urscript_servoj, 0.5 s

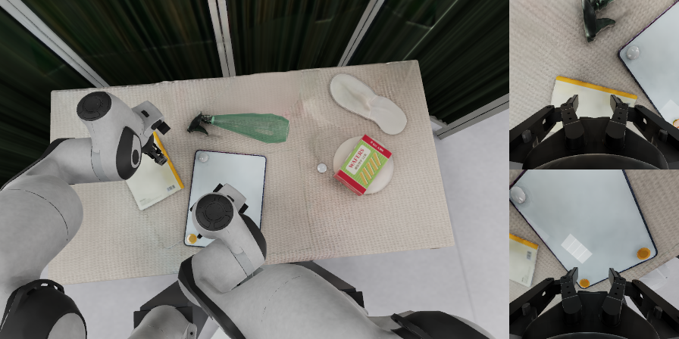R joints 25 4 22 -152 17 158 30, 290 80 83, -6 14 -99, -69 -72 -6, 56. L joints 17 17 -17 -131 3 145 3, 517 234 76, -5 -6 -100, -77 -64 8, 57. Camera 278 -36 985, 17 -2 -98, -9 -100 0
servoj([0.4443, 0.0623, 0.3848, -2.6474, 0.3020, 2.7573, 0.5189]) # right
rq_move(88) # right
servoj([0.2954, 0.3008, -0.2973, -2.2949, 0.0459, 2.5282, 0.0598]) # left
rq_move(85) # left

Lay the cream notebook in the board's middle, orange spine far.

servoj([0.6297, 0.2635, 0.2351, -2.3903, -0.0758, 2.7777, 1.0871]) # right
servoj([0.3902, 0.4688, -0.2699, -1.9887, 0.0700, 2.2568, 0.4056]) # left
rq_move(86) # left
